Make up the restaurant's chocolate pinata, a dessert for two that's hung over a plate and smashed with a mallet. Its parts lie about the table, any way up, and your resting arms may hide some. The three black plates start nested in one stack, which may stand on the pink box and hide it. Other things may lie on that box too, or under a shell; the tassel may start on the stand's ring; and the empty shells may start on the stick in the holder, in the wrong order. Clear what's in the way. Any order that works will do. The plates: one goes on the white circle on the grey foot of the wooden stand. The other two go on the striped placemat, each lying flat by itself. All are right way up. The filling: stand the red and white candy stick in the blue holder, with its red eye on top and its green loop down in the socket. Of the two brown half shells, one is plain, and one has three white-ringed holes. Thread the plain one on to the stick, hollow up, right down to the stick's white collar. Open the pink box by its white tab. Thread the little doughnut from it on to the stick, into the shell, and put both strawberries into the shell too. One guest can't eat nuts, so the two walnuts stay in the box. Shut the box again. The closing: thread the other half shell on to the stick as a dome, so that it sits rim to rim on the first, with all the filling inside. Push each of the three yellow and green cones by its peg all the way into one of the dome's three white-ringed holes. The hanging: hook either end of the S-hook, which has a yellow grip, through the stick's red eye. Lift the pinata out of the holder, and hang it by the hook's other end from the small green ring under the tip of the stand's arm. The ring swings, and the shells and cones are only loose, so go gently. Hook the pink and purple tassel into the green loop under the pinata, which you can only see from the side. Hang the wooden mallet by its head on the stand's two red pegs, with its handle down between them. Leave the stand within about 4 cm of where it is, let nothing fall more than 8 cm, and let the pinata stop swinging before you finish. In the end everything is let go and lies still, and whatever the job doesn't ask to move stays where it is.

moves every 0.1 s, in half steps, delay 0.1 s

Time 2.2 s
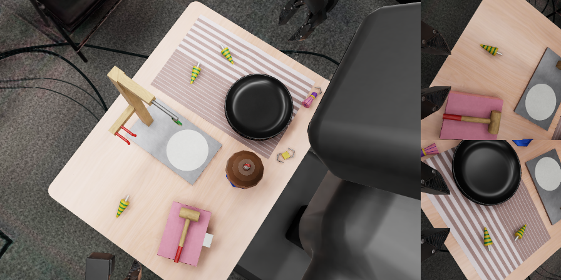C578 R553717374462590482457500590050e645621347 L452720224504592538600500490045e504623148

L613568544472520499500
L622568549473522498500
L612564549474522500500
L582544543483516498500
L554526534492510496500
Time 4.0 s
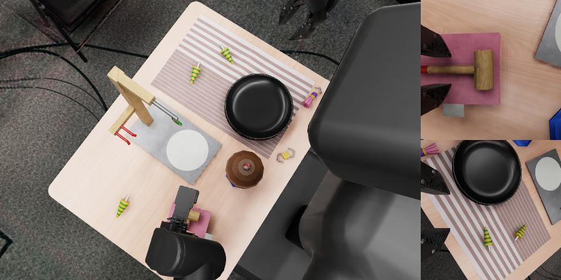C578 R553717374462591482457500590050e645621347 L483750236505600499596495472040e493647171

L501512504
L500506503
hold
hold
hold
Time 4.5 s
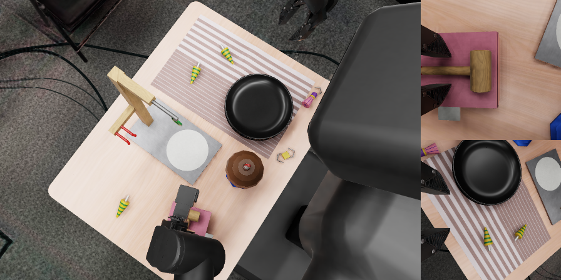C578 R553717374462591482457500590050e645621347 L483752237505600499596495472040e494648173

hold
L501500502500500500460
L501500502500500500460
L500500500500500500470
L499500498500500500488
L499500498500500500488
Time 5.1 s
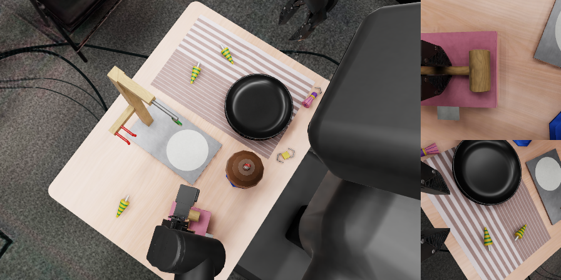C578 R553717374462591482457500590050e645621347 L483752237505600499596495472012e494648172

L499500498500500500488
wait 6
L500478500
L500456503
L488454530519488508490
L476464554537476514490
L480474556543470512490
L482478558545470513490
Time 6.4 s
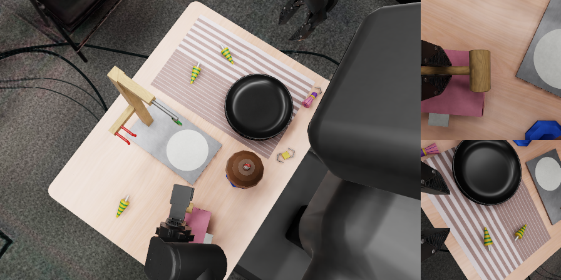C578 R553717374462591482457500590050e645621347 L479743244498599516598505482012e501647167

L478478556544470514490
L479480552543468512490
L476480554544468514490
L477484551544468514490
L476484554543470512490
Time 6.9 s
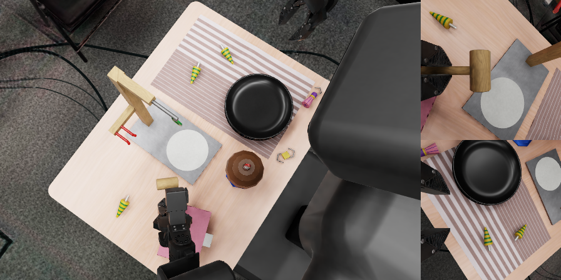C578 R553717374462591482457500590050e645621347 L472737261475582551597520514012e524648163

L476484554543470512490
L473482557544470514490
L476484554544470514490
L476484557544470514490
L475482563544470514490
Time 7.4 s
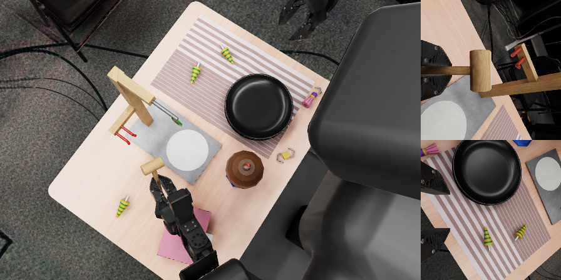C578 R553717374462591482457500590050e645621347 L464731275449552569585521548012e540654173

L472482565544470514490
L473482567544472514490e477546587
L472482565544474514490e457546592
L475482565541476514490
L482486552529484511490
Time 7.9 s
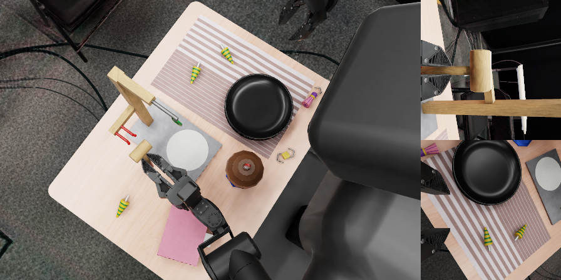C578 R553717374462591482457500590050e645621347 L457726289426516565567506574012e539664192

L491492537518490506490e456518557
L492496516507496502490e465508520
L501496517
L499498506
L501498504
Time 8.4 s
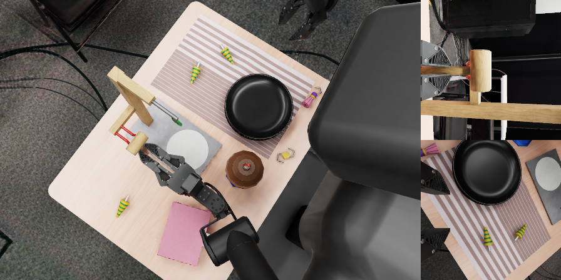C578 R553717374462591482457500590050e645621347 L455724295421506561561500579012e533667204

L501498504
L499496506
L499496506
L499496506
L499496506
L499496506
L500498503
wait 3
L495502504
L491502507499500498490
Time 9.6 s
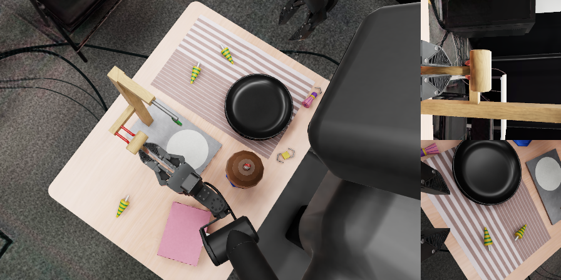C578 R553717374462591482457500590050e645621347 L455724295422506562562500579012e532667204

L487502510496500498490
L489500509e469500483
L489500506e460500485
L491498515
L491498515
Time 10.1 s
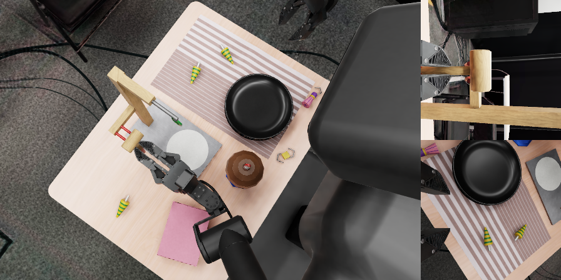C578 R553717374462591482457500590050e645621347 L452725297421508561562501579012e527668203

L491502507
L492502509e476500498
L490500510e472500497
L488496514
L492498509
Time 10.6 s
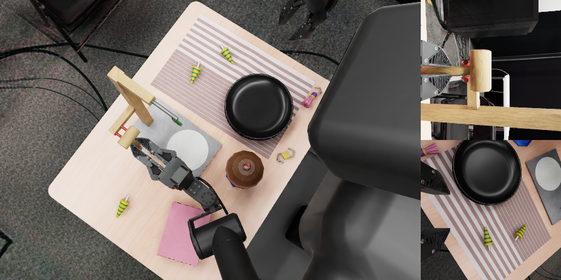C578 R553717374462591482457500590050e645621347 L450725299422508562562501579012e522668204

L491504507
L492508509
L490506510e476500508
L491504507e474498503
L495504509
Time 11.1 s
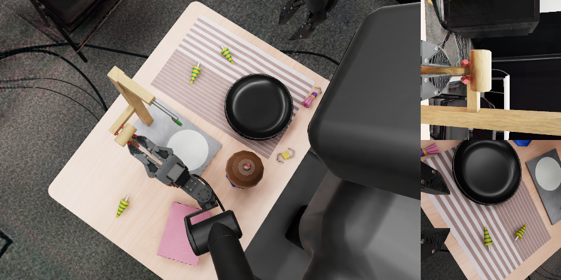C578 R553717374462591482457500590050e645621347 L447726301421508561562501579012e520668207

L497510505
L497514505
L498508504
L500504503e489498499
L500504500e489498493
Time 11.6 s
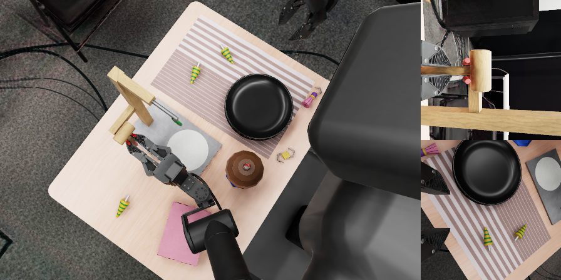C578 R553717374462591482457500590050e645621347 L446728302422507562562501579012e517668210

L500504500
L502504499
L502504499
L502504499
L502504499
L502504499
L502504499
L502504499
L502504499
L500500500
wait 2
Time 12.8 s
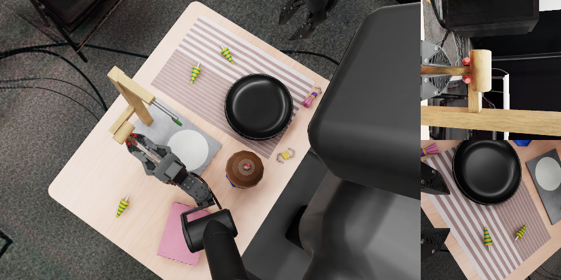C578 R553717374462591482457500590050e645621347 L446728302422507562562501579012e516668210

hold
hold
L502500499500500500522
L502500499500500500522
L500500500501500502519
L498498501501500502508
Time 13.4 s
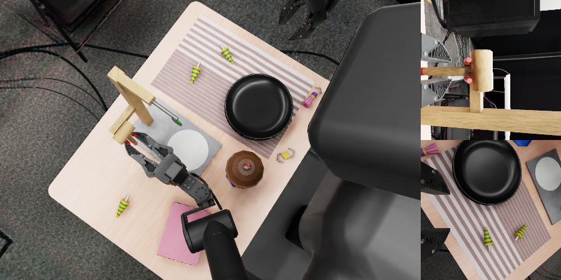C578 R553717374462591482457500590050e645621347 L447728301422508562562501579028e516668210

L498494504
L498490507
L497492505
L497494502
L497494502
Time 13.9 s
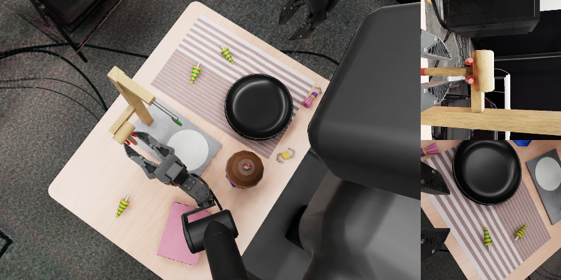C578 R553717374462591482457500590050e645621347 L447728302422508562562502579033e516668210

L498494504
L498494504
L498494504
L498494504
L498494504
L497494502
L497496502
L498496501
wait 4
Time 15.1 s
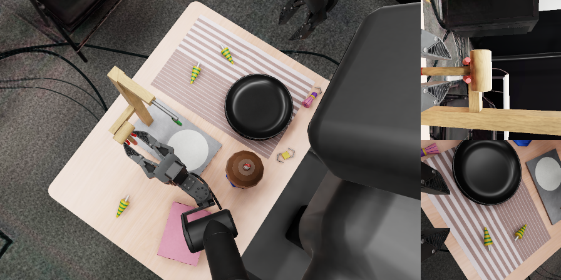C578 R553717374462591482457500590050e646620346 L446728302422507562562501578033e516668209

R507514477511494504500 L519500485
R514528453522490508500 L538500470
R528546412527486512500 L551504445493506495500
R536558393535484516500 L550500428487512493500
R542562378537482514500 L527492405475524487500
R543562377535482516500 L508486400462534481500
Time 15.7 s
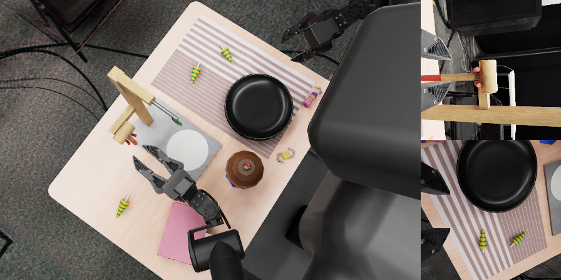C578 R556726362453588504447469579050e652619336 L454728290426515566567505574033e515663191

R539562378535480516500 L493474394460538481500
R543566380535482513500 L495470400461538482500
R540564382537482514500 L495476397461538482500
R537564385538484516500 L493478397460538481500
R533562393535484516500 L490478396458538482500
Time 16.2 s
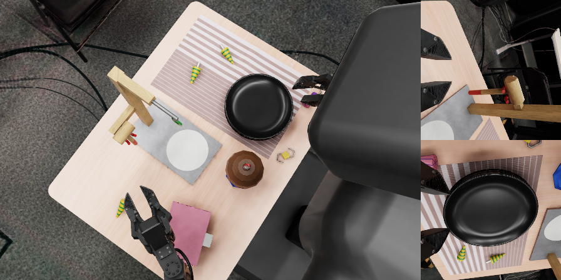C578 R565740336437574525442434548050e655623321 L453724263455552573588513545033e494631158

R528560397534484514500 L490478396458538485500
R520544428525490509500 L489480395459536484500
R510530451512496506500 L486480394459536484500
R500512480505500503500 L479478402460534485500
R497506490 L480478406463532486500
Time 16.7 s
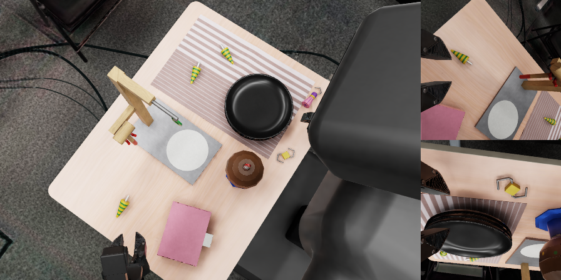C578 R571750319427561533445420524050e651633306 L451720235490582557599507508033e477597156

R495500497 L482482435475524491500
R495500497 L484490460483514495500
R495500497 L494496482493506498500
R495500497 L492496496
R495500497
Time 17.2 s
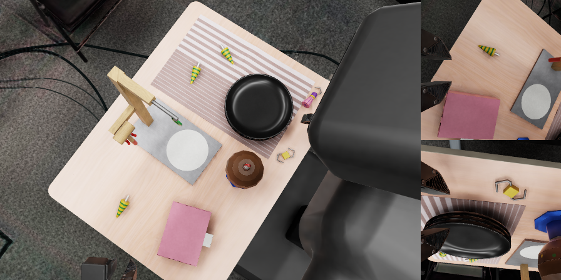C578 R571750318427561533445420524050e651634306 L449717223504590543600500492033e474587158

R498500497
hold
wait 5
R488510504
R479520509
R470526511
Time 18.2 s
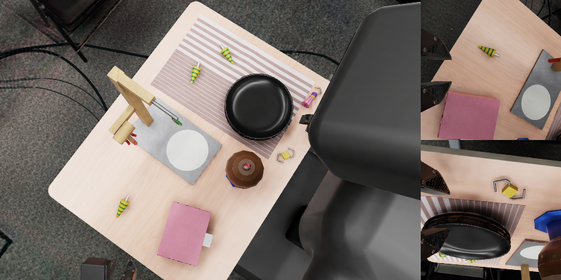C578 R569751318428561533445420525050e650635305 L449717223503590543600500492033e474587158

R470526511
R473522511
R477520510
R479520509
R479518509
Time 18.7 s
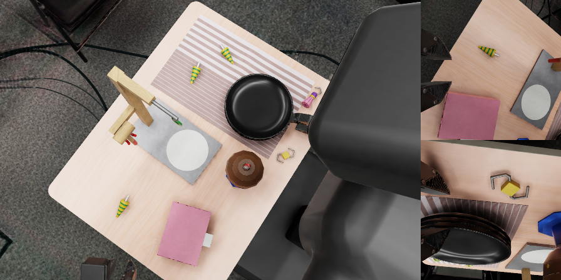C578 R563757321427560533445420525050e645641305 L449717223503590543600500492033e474587158

R497512502
R500500500500500500500
R500500500
R492504506
R489502506
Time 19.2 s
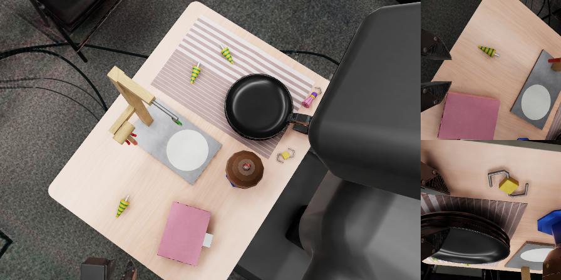C578 R562757321427559533446419524049e644642305 L449717223503590543600500492033e474587158

R494500502
hold
R510478497499500498471
R523458494498500497471
R519468498499498498478
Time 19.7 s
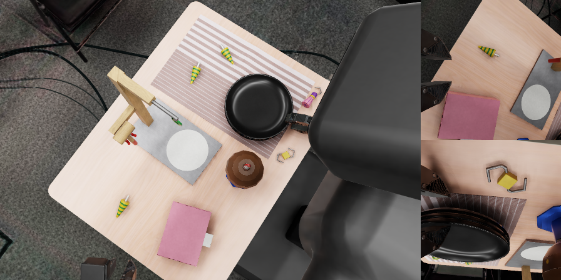C578 R561755320427560534446420526035e645642305 L449717223503590543600500492033e474587158

R505488509502498499492
R490498513
R487498515
R485498514
R489498511
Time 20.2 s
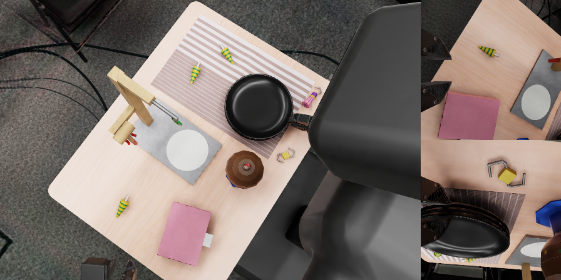C578 R561753321428561533445420526021e647639306 L449717223503590543600500492033e474587158

R495498509
R498498507
R501498507
R501498507
R502498506
R501498504
R501498504
R501498504
R501498504
R501498504
R501500504
hold
